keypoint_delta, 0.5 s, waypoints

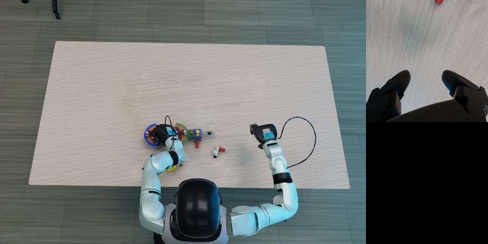R 330 1053 251, -1 100 1, -41 -1 91, 48, tips -13 53 128, -14 110 126, -47 42 56. L -98 1154 272, -51 84 -19, -3 20 98, 0, tips 8 77 122, 8 84 125, 46 40 54. Camera 1200, 1 95 30, 100 -1 0

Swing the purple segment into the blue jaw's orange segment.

R500500500502500495498500505t500500500i500500500m500500500 L495500486501501496502501496
